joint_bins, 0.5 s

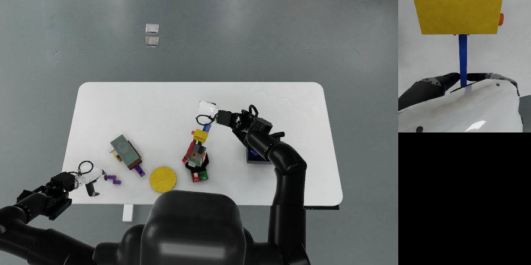R joints 86 -9 -25 47 -110 -5 17, 543 -72 130, 18 -7 -98, 40 91 1, 7, tips -20 121 199, -21 156 219, -32 110 174, -53 115 167, -72 125 156. L joints -46 61 12 -78 88 6 -10, 291 379 38, -35 -32 -88, 92 -27 -27, 60, tips 29 102 190, 31 195 198, 39 126 149, 60 131 142, 82 135 135. Camera 15 -40 1221, 40 1 -92, -2 -100 -2

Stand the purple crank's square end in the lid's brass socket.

128 128 128 128 128 128 128 0 128 128 128 128 128 128 128 128 128 128 128 128 128 128 128 128 132 128 83 139 144 194 141 128 130 128 129 123 129 128 128 128 128 128 128 128 128 128
